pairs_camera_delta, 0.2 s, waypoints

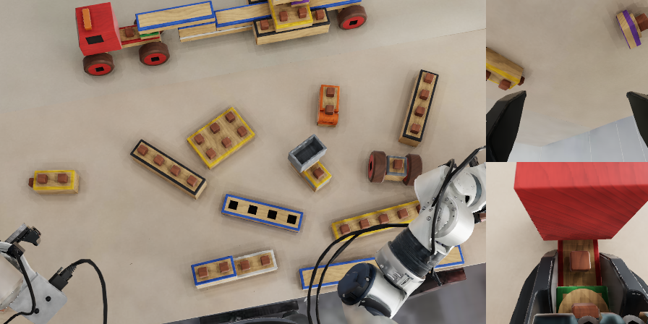R 382 44 903, 67 5 74, 24 93 -29, 31. L -326 132 817, -27 2 96, -68 70 -20, 80. Camera 929, 0 -32 -95

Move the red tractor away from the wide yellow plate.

R: position x=-5 y=-5 z=+0 rotation rx=-1.4 ry=+0.4 rz=-3.0 grip=-31 | L: position x=+0 y=+0 z=+0 rotation rx=+0.0 ry=+0.0 rz=-0.1
